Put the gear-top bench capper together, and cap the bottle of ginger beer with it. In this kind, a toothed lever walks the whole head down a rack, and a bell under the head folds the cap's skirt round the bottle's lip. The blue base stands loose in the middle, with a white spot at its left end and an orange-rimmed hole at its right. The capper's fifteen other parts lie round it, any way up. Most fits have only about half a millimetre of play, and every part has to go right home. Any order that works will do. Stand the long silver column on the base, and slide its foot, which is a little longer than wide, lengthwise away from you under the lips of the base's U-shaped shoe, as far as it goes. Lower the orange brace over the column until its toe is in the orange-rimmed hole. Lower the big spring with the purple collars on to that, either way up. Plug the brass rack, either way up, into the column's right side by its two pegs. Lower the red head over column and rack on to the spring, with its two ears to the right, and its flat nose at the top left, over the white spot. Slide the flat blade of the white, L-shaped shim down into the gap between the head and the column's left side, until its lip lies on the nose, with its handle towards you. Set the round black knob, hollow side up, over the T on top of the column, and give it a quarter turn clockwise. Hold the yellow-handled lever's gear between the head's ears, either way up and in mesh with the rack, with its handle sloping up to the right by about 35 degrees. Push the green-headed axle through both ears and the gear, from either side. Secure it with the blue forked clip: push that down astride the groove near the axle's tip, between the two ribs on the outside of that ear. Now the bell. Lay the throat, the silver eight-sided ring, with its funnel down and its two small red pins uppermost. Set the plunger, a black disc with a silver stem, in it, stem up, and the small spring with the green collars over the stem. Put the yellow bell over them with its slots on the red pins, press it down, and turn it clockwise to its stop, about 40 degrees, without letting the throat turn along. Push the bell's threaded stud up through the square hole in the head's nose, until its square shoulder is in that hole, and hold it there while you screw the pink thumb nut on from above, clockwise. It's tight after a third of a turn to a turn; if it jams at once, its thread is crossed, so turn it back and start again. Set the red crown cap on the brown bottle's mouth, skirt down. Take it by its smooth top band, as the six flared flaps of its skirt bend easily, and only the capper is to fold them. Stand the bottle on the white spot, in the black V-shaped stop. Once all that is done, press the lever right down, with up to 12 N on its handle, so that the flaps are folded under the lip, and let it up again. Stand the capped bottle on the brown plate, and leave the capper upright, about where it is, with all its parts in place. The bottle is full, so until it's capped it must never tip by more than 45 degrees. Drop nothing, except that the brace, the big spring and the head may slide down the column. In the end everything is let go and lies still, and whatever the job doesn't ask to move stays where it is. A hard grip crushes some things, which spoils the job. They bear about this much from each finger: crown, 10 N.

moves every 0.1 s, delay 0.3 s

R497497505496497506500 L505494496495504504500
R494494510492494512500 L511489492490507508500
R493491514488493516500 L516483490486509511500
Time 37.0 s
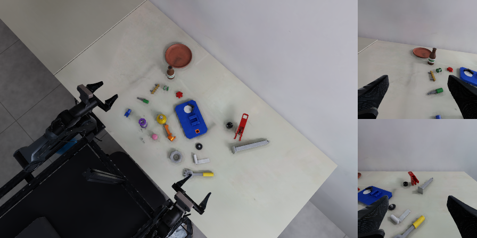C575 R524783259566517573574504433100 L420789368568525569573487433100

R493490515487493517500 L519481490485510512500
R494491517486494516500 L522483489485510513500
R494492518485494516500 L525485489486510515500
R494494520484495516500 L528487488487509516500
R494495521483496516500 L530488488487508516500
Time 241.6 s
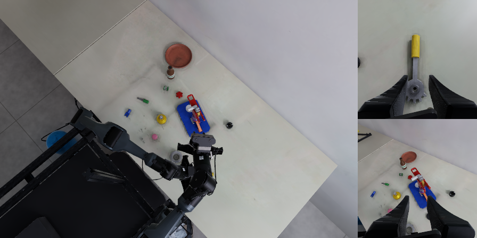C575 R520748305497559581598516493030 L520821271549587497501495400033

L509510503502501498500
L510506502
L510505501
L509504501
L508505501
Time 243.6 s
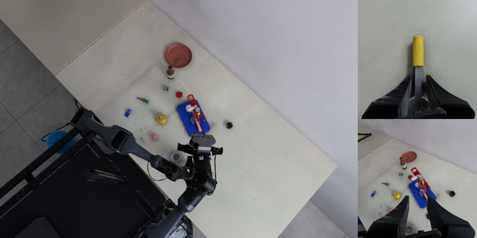C575 R520748305496559581598516493030 L525831272550587500500500400025

L500500500500500500491
L499500500500500500491
L499500500500500500491
L499495500
L499491500
L499478501
L498466501
L499468500
L500476499
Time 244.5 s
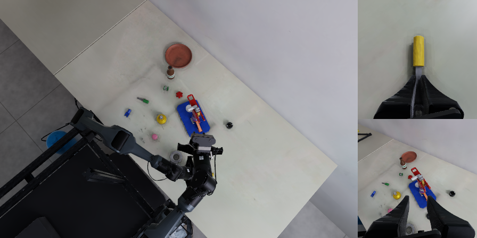C575 R520748305496559581598516493030 L525831272550587500500500400010

L500487499
L499493500
L499494499
L499494499
L500495499
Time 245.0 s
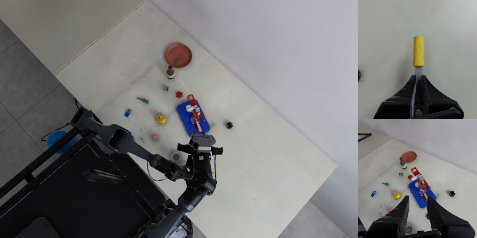C575 R520748305496559581598516493030 L525824272550587500499501400010

L500496499
hold
hold
hold
hold
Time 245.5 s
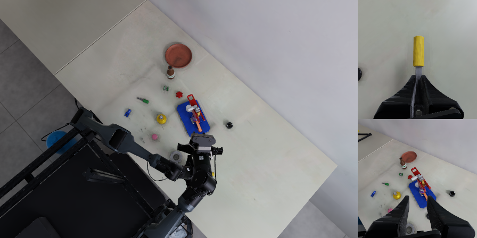C575 R520748305496559581598516493030 L525822272550587500500500400010

L493489507502502498491
L486477514504504497491
L483471518505506496491
L483470521507508494491
L482472523508509494491
L480474524509509494491
L479475524509510494491
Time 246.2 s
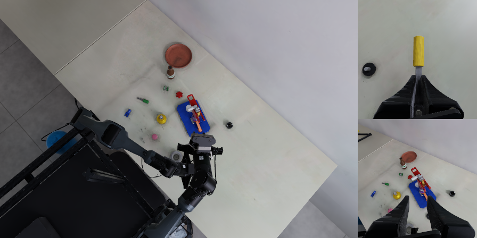C575 R520748305496559581598516493030 L520814276552586500496503400010

L479476525509510494491
L478476524509510494491
R496501500500502505500 L478476524509510494491
R492502501501503510500 L478476524510510494491
R488504501501504514500 L478476524510510494491
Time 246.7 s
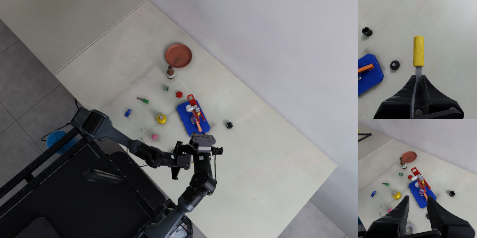C575 R520748305496559581598516493030 L511801286558581502485513402010

R485505501500503515500 L477477525510510494491
R484506500500503516500 L477478525510510495491
R483506499500503516500 L477478525510510495491
R483506498500503516500 L477478524510511495491
R482506498499503517500 L476479524509511494491
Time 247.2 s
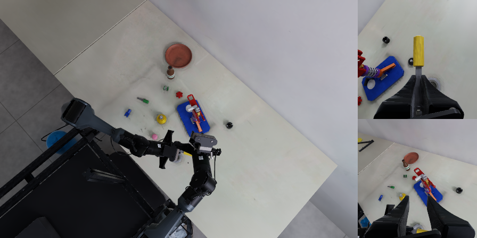C575 R518748305493558581595529487030 L501788296565576504475526407010

R482506499499503517500 L476479524510511494491
R482506499499503516500 L476480524510510495491
R482505498499503516500 L476480524510510495491
R483505498499503516500 L476481523509510495491
R482505498498503518500 L476482523509511495491
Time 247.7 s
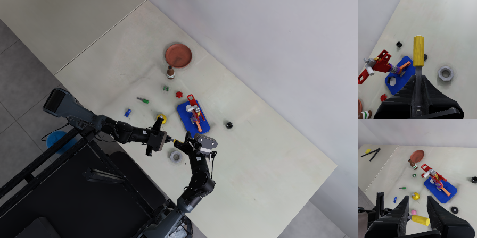C575 R513749305486556582585549481030 L490776307571570504466539414010

R480506498498503519500 L476482522509511496491
R482505498498502516500 L481487517507509497491
R481505497497503517500 L481488516507509497491
R480505497497504519500 L479489518507508496491
R478506497496504522500 L478492519507509496491
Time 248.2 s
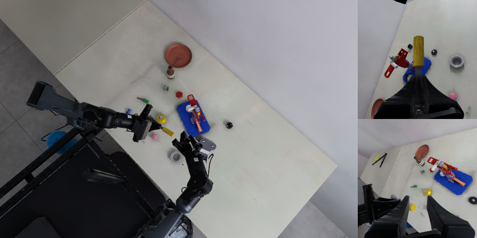C575 R508751305479553582571566475030 L480765318577563502459552425010

R478506497496504523500 L480495519507509496491
R478505497495504524500 L489500511505506498491
R478505497495505523500 L496503503502503499491
R478504498494504523500 L501504499
R478505498494504523500 L502505499
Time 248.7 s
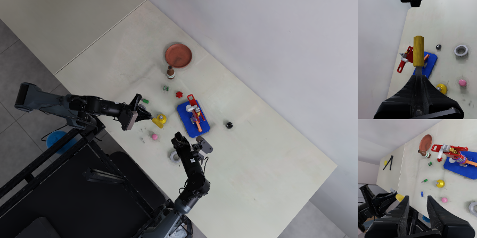C575 R502752304471550582548581467030 L471759327581559499455561435010

R479505498494504523500 L502505499
R479505498493504523500 L502505499
R479504499493504523500 L502504499
R480504500493504523500 L502502499
R481504501492504523500 L502502499
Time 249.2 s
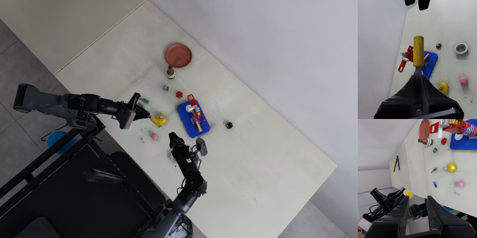C575 R495753304463546581518589458030 L470759327581558499454562437010

R481504502492504523500 L501502500
R482504504491504523500 L501502500
R483506506491505523500
R485507509490505523500
R487507512490505522500
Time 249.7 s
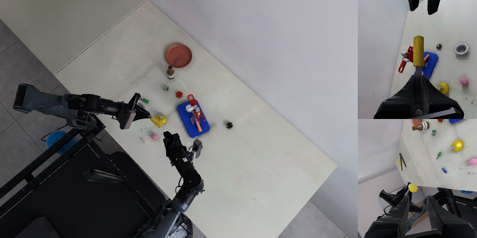C575 R488754305455541579488585449030 L470760327582558499455563437010

R491507515491504518500
R494507515493503514500
R496505514495503510500
R497503513497502507500
R497501512497502506500
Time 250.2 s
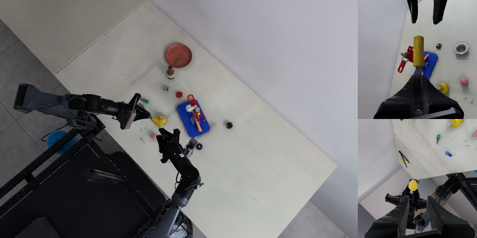C575 R483755308449537577463572441030 L470760327581558499454562437010

R498501511498501505500
R498501511498501505500
R498501510498501505500
R498500507499501503500
R499500504
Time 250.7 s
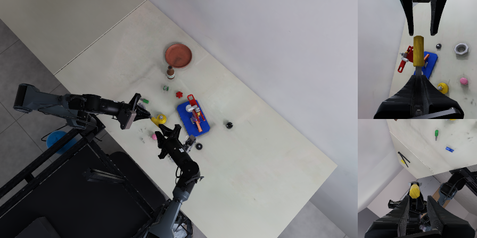C575 R482756313447536577455565438030 L470760327581558499454562437010

R499500503
R499500502
R499500502
R499500502
hold
hold
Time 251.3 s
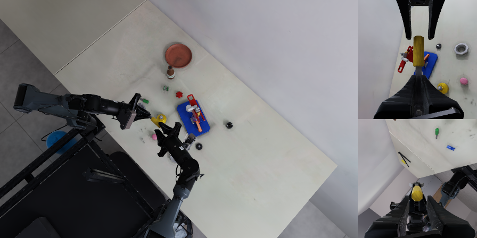C575 R482756314447536577453563438030 L470760327581558499454562437010

hold
hold
R495503507
R491505512500499501500
R490506514
R491505513
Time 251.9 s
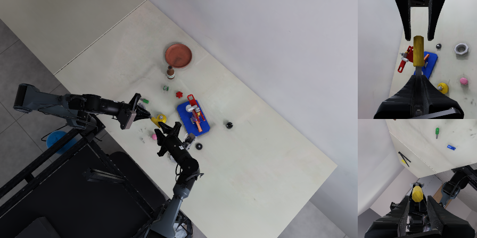C575 R481756315447536577453563438030 L470760327581558499454562437010

R494503510
R495502508
R495502507
R496502506
R496502506
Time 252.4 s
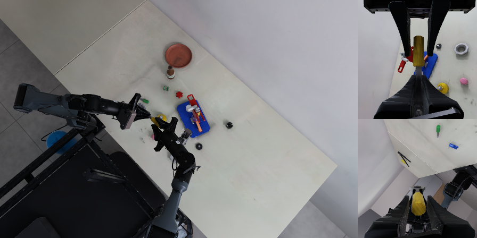C575 R478759320446535577452561438030 L470760327581558499454562437010

R496503506
R496502505
R498501503
hold
hold
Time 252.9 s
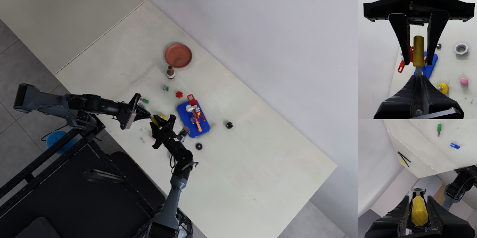C575 R476760323446535577452561438030 L470760327581558499454562437010

hold
hold
hold
R499500500501499500471
R499500500500499500471
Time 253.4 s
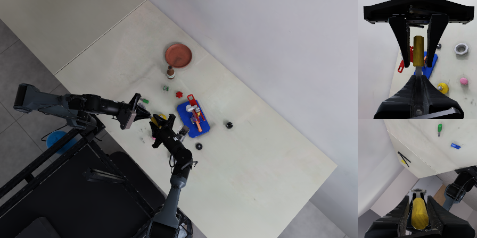C575 R476760323446535577452562438030 L470760327581558499454562437010

R500500500500499500484
R500500500500500500484
R499500499500499500484
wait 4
L500500500500501500514
L500500500500501500512
L500500500501501500508
hold
